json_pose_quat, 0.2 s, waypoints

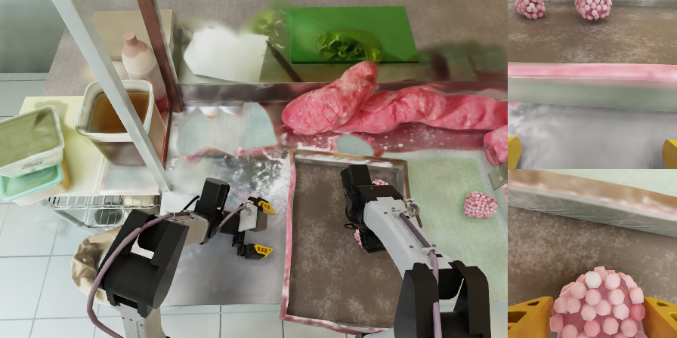R 278 -304 61, 1 -52 -85, -100 -6 3, 55. L 294 -30 25, -9 -93 -36, -100 9 2, 93. Camera 58 7 851, 45 0 -89, -1 -100 -1
{"right": {"position": [0.278, -0.304, 0.061], "rotation": [0.196, 0.704, -0.656, 0.189], "gripper": 0.055}, "left": {"position": [0.294, -0.030, 0.025], "rotation": [0.424, 0.561, -0.603, 0.377], "gripper": 0.093}}

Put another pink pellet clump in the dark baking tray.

{"right": {"position": [0.269, -0.305, 0.050], "rotation": [0.214, 0.689, -0.660, 0.207], "gripper": 0.014}, "left": {"rotation": [0.424, 0.561, -0.602, 0.377], "gripper": 0.094}}
